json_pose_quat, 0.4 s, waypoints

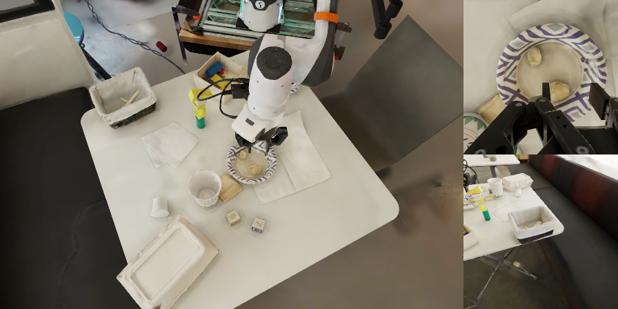R 606 90 89, 2 -1 -100, -25 97 -2, 48. Camera 1040 103 890, -44 -9 -89, -20 98 0
{"arm": {"position": [0.606, 0.090, 0.089], "rotation": [0.010, -0.127, 0.992, -0.008], "gripper": 0.048}}

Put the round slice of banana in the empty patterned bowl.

{"arm": {"position": [0.641, 0.087, 0.084], "rotation": [0.000, -0.165, 0.986, -0.002]}}
